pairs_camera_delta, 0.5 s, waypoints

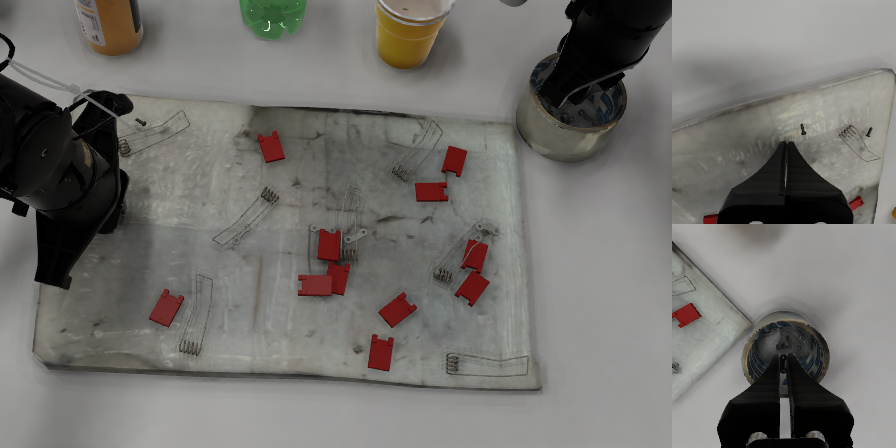R 205 -120 796, -9 37 93, 70 -64 32, 6. L -184 -11 755, 5 20 98, 24 -95 18, 0. Camera 710, 7 -44 -89

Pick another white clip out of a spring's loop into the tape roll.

R: position x=+5 y=+7 z=+26 rotation rx=+0.6 ry=+0.6 rz=-0.4 grip=+10 | L: position x=-7 y=+13 z=+7 rotation rx=-2.1 ry=-0.9 rz=+0.3
